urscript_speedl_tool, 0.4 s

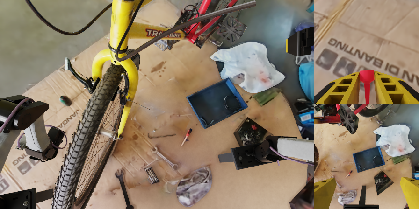R 451 404 328, -10 88 47, 98 0 20, 94. L -495 970 96, -67 72 20, 31 2 95, 19. Camera 1061, 8 94 32, 100 -9 0

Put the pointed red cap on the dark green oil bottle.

speedl(in_tool([0.000, 0.000, 0.000, 0.00, 0.00, 0.00]), a=5) # right
rq_move(0) # right
speedl(in_tool([0.007, 0.002, -0.007, 0.00, 0.01, 0.00]), a=5) # left
rq_move(236) # left
